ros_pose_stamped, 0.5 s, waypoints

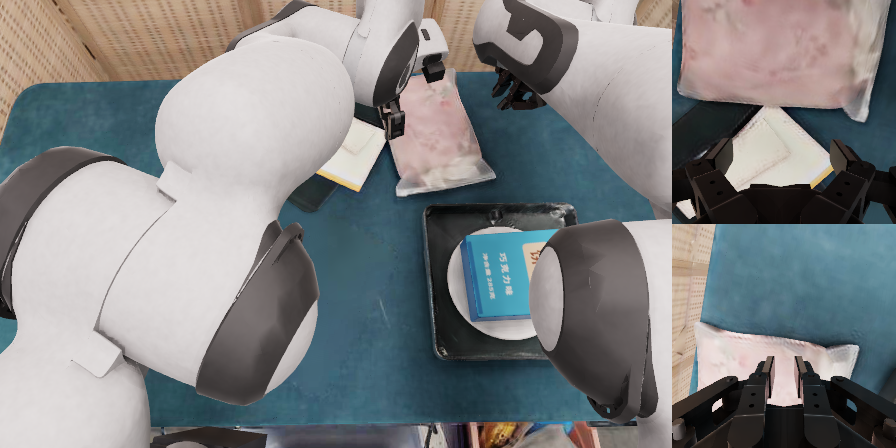R 708 -215 139, 9 13 -99, -89 -44 -14, 19. L 659 -3 119, 5 -3 -100, -92 -39 -3, 85. Camera 167 6 847, 35 6 -94, 12 -99 -2
right_pose: {position: {x: 0.7079, y: -0.2148, z: 0.1386}, orientation: {x: -0.847, y: 0.525, z: -0.006, w: 0.078}}
right_gripper: {position: 0.0192}
left_pose: {position: {x: 0.6586, y: -0.0034, z: 0.1194}, orientation: {x: 0.834, y: -0.551, z: 0.029, w: 0.001}}
left_gripper: {position: 0.0848}

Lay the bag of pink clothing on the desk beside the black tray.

right_pose: {position: {x: 0.7470, y: -0.2034, z: 0.1214}, orientation: {x: -0.809, y: 0.582, z: -0.005, w: 0.079}}
right_gripper: {position: 0.0145}
left_pose: {position: {x: 0.6734, y: -0.0041, z: 0.1086}, orientation: {x: 0.821, y: -0.570, z: 0.024, w: -0.006}}
left_gripper: {position: 0.0849}
